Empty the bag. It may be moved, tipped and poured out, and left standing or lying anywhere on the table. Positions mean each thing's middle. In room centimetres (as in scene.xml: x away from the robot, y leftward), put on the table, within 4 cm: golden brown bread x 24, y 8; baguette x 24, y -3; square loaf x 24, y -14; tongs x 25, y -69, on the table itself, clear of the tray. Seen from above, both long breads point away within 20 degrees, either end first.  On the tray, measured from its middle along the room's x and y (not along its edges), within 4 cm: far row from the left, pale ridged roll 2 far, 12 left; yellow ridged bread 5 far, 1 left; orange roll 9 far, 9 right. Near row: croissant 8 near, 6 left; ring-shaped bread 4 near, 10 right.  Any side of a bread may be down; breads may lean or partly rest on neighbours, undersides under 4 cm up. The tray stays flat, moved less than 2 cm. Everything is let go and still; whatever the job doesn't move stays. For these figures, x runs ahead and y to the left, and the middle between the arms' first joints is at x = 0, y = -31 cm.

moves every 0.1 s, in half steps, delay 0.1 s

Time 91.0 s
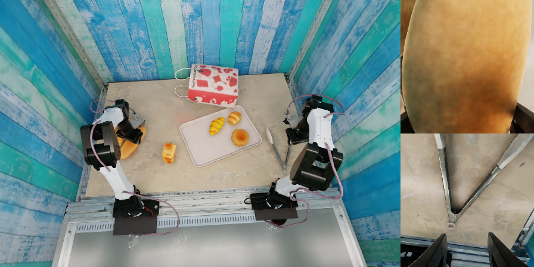C560 R595714362499600498596501527034 L408739376501600498592498461060

L500498504502500500460
L500498504502500500460
L500498504502500500460
hold
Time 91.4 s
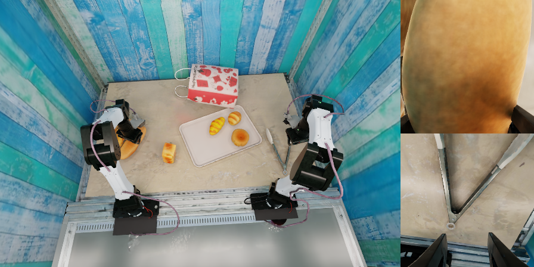C560 R595714362499600498596501527034 L408739376501600498592498461058

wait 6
L503474490496500500490
L505450478490500497490
L514422477496494500490
L524404476502486500490
L552420447506468500490
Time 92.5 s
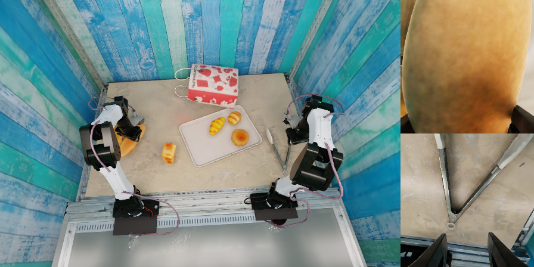C560 R595714362499600498596501527034 L409733377501600498592498461058

L573444425506450500490
L587490404502440496490
L587530394496434494490
L555560422494444496490
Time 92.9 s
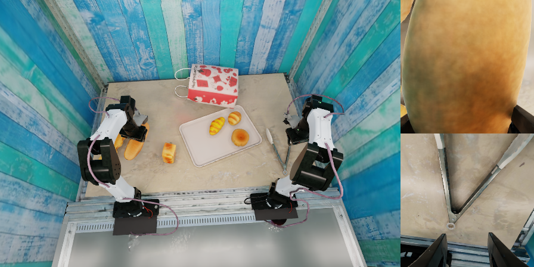C560 R595714362499600498596501527034 L421724368501600504597500477058

L529572456498458498490
L507570480498470500490
L501566484498482500490
L499548490498488500490
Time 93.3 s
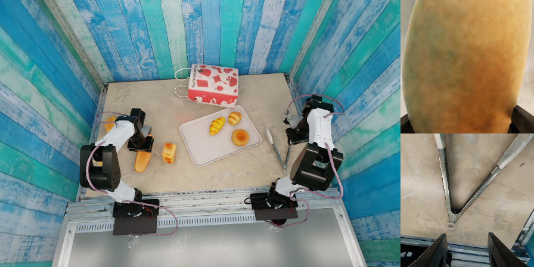C560 R595714362499600498596501527034 L426733359501600501600499494058

L499538490496492500490
L499526492496494500490
L499522490496496500490
L499522486494496500490
